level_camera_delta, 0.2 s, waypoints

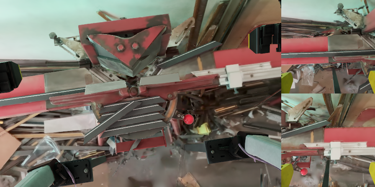R 340 510 269, -7 89 45, 99 1 14, 94. L -356 499 165, -7 87 48, 99 1 13, 94. Camera 824, 0 97 23, 100 0 0

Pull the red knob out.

R495509495499491497491
